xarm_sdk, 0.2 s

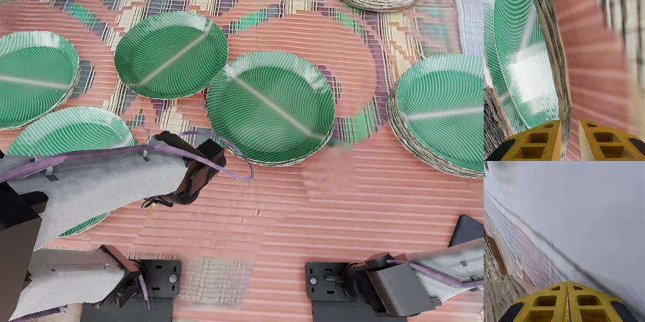R 330 -709 17, 80 1 -60, -60 3 -80, 0. L 194 234 46, 22 74 -63, -15 -61 -78, 12. Camera 57 -7 557, 35 2 -94, 1 -100 -2
right.set_servo_cartesian([330.2, -709.0, 16.7, -126.7, 1.6, -90.4])
right.set_gripper_position(0)
left.set_servo_cartesian([194.2, 234.2, 46.5, -129.0, -1.3, -15.6])
left.set_gripper_position(110)

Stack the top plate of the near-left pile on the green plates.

right.set_servo_cartesian([330.2, -709.0, 16.7, -126.6, 1.5, -90.4])
left.set_servo_cartesian([190.5, 237.7, 49.4, -128.3, 0.1, -15.7])
